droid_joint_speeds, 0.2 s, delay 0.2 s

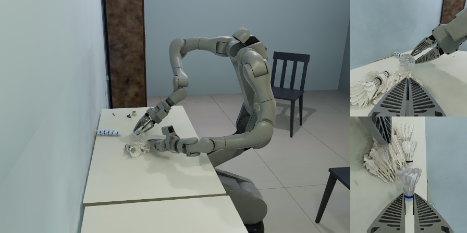R joints 23 -35 -131 -125 64 -51 -48, 570 -63 54, 77 18 -61, 62 0 78, 20. L joints 86 24 1 -101 -11 3 -47, 504 64 43, 58 -77 -25, -80 -60 -1, 2. Camera 543 1784 816, -10 -93 -34, -99 10 0

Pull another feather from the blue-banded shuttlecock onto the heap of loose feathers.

[-0.57, -0.19, 0.33, -0.01, -0.36, -0.23, -0.35, 1.00, 0.01, 0.01, -0.01, -0.02, 0.00, 0.02, 0.00, 0.83]
